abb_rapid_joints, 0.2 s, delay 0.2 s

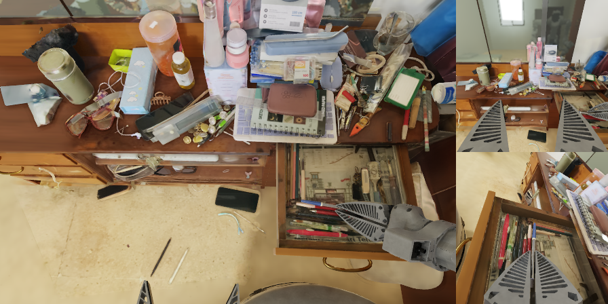R joints -54 2 4 -97 -56 14 69, 515 -37 35, 42 59 -69, 88 -8 47, 6. L joints 128 -4 -8 -164 -6 17 -5, 338 266 269, 93 2 -37, 2 -100 1, 119. Camera 370 192 717, 38 7 -92, 5 -100 -5
T_ROB_R: MoveAbsJ [-54.0,2.0,3.9,-97.3,-56.3,13.8,69.4], vmax, fine, tool0;
T_ROB_R: g_MoveTo 5.8;
T_ROB_L: MoveAbsJ [127.7,-3.6,-8.0,-163.7,-5.8,17.5,-4.7], vmax, fine, tool0;
T_ROB_L: g_MoveTo 119.1;

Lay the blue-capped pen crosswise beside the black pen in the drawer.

T_ROB_R: MoveAbsJ [-54.1,1.9,4.0,-97.3,-56.3,13.8,70.0], vmax, fine, tool0;
T_ROB_R: g_MoveTo 0.0;
